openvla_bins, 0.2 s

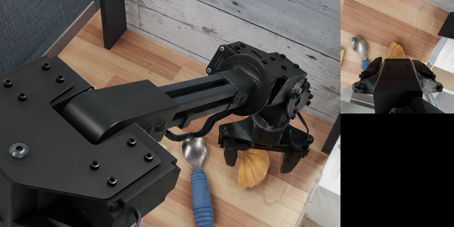R 102 51 629, 1 52 85, 99 12 -8, 55. Camera 609, 0 -53 -85

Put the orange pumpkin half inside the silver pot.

128 132 134 128 128 128 235
